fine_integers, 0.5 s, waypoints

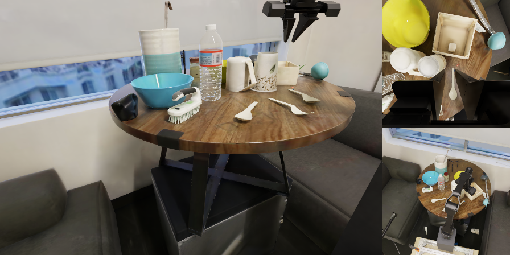R 375 -95 153, 25 -12 -96, -56 -83 -4, 19. Camera 40 492 186, 74 -49 -46, -57 -82 -4
37458,-9523,15314,29318,-9034,4315,1945

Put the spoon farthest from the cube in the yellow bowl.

31141,-7625,8692,29456,-9088,2606,3256
